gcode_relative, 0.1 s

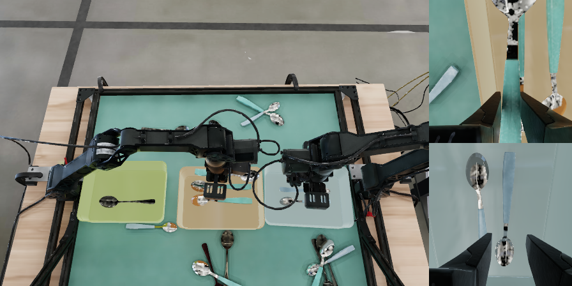R 2 -273 93, 0 0 -100, 100 -7 0, 28. L 32 -9 96, 4 -5 -100, -99 10 -5, 15. Camera -290 -16 1016, 42 2 -91, 0 -100 -2

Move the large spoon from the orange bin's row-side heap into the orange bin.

T1 G91 G1 X0.0 Y0.0 Z0.0 A0.0 B0.0 C0.0 S28.5
T2 G91 G1 X-22.9 Y5.4 Z0.7 A0.5 B0.0 C1.0 S0.0
